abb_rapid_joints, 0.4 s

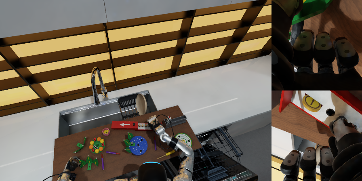R joints -69 -35 61 4 -39 27 47, 399 -48 71, 5 -5 -100, -89 -45 -2, 17, tips 14 -91 142, 11 -119 140, 12 -90 92, 28 -90 92, 44 -95 87. L joints 34 52 59 9 -5 11 -61, 151 423 59, 29 -69 -67, 72 62 -32, 14, tips -6 100 132, -8 125 132, 0 97 84, 14 99 85, 28 102 82. Camera -56 61 1038, 63 1 -78, 1 -100 -1
T_ROB_R: MoveAbsJ [-69.1,-35.1,60.7,4.4,-38.8,27.2,46.8], vmax, fine, tool0;
T_ROB_R: g_MoveTo 17.2;
T_ROB_R: Set_thumb [13.9,-91.1,142.2];
T_ROB_R: Set_index [10.8,-119.1,140.3];
T_ROB_R: Set_middle [11.7,-90.4,92.2];
T_ROB_R: Set_ring [28.1,-90.2,92.3];
T_ROB_R: Set_little [43.8,-94.5,87.3];
T_ROB_L: MoveAbsJ [34.2,52.4,59.4,8.9,-4.8,11.4,-60.7], vmax, fine, tool0;
T_ROB_L: g_MoveTo 13.8;
T_ROB_L: Set_thumb [-5.5,100.0,132.3];
T_ROB_L: Set_index [-7.7,124.9,132.2];
T_ROB_L: Set_middle [0.2,97.0,84.1];
T_ROB_L: Set_ring [13.6,98.6,84.7];
T_ROB_L: Set_little [28.4,101.7,81.8];

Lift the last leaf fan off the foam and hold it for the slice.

T_ROB_R: MoveAbsJ [-69.9,-35.6,59.9,3.9,-38.0,26.9,47.4], vmax, fine, tool0;
T_ROB_R: g_MoveTo 21.0;
T_ROB_L: g_MoveTo 23.6;
T_ROB_L: Set_thumb [-6.3,97.3,133.7];
T_ROB_L: Set_index [-8.1,128.1,133.5];
